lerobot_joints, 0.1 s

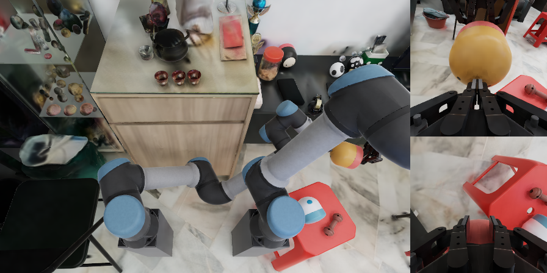R joints -250 -67 106 -116 -95 41, 282 -692 194, -15 19 -97, -92 33 21, 30. L joints -246 40 -70 -106 -131 18, 333 -554 187, -37 -77 -52, -93 31 20, 1. Camera -152 18 1104, 51 -2 -86, 0 -100 2
{"right_j1.pos": -250.3, "right_j2.pos": -66.9, "right_j3.pos": 106.3, "right_j4.pos": -116.3, "right_j5.pos": -94.7, "right_j6.pos": 40.8, "right_grip.pos": 36, "left_j1.pos": -245.7, "left_j2.pos": 39.6, "left_j3.pos": -69.9, "left_j4.pos": -106.3, "left_j5.pos": -131.2, "left_j6.pos": 18.2, "left_grip.pos": 1}

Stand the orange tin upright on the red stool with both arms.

{"right_j1.pos": -252.1, "right_j2.pos": -67.9, "right_j3.pos": 109.9, "right_j4.pos": -118.1, "right_j5.pos": -93.5, "right_j6.pos": 42.8, "right_grip.pos": 36, "left_j1.pos": -246.2, "left_j2.pos": 40.3, "left_j3.pos": -69.1, "left_j4.pos": -104.3, "left_j5.pos": -134.2, "left_j6.pos": 22.6, "left_grip.pos": 0}
